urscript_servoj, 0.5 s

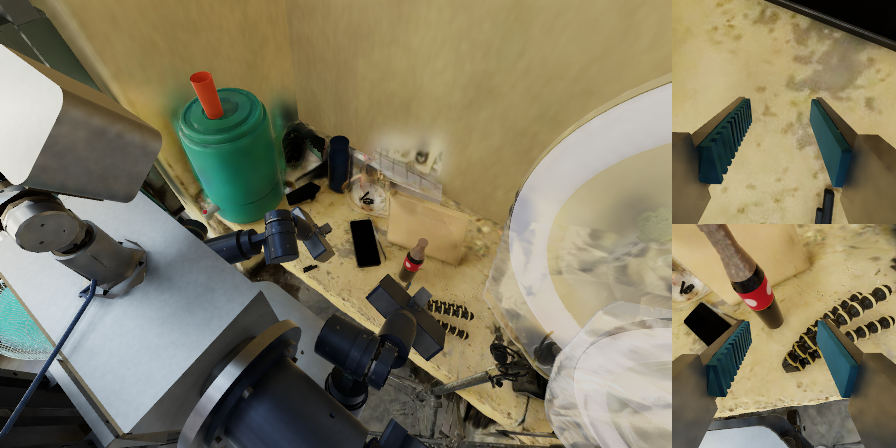R joints 93 -117 45 135 -46 -105 -159, 346 -285 752, 72 4 -69, -13 -97 -20, 46. L joints -98 -120 -46 81 -149 85 -22, 393 26 596, 44 -8 -89, -35 -93 -8, 39. Camera 38 -279 1427, 43 33 -84, 60 -80 0
servoj([1.6188, -2.0436, 0.7921, 2.3500, -0.7985, -1.8395, -2.7682]) # right
rq_move(126) # right
servoj([-1.7092, -2.1023, -0.8020, 1.4072, -2.6082, 1.4869, -0.3800]) # left
rq_move(148) # left

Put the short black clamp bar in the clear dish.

rq_move(130) # right
servoj([-1.5389, -2.1269, -0.7303, 1.6283, -2.6273, 1.6890, -0.2274]) # left
rq_move(149) # left
